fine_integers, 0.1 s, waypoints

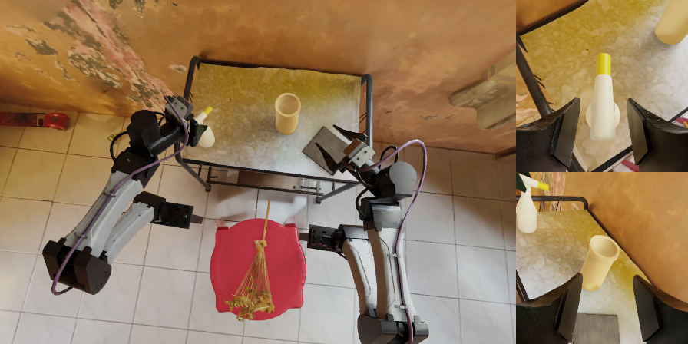R 257 -170 934, 61 79 -1, 74 -56 37, 60. L 287 207 834, 80 -48 -37, -51 -86 0, 54. Camera -11 -10 1574, 22 1 -97, 15 -99 2
25674,-17019,93442,-15937,-12108,-19107,5981,28657,20706,83379,22876,-6281,15570,5432

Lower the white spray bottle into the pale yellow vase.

25714,-17049,93422,-15915,-12066,-19201,6012,28732,20644,83409,22900,-6446,15509,1200
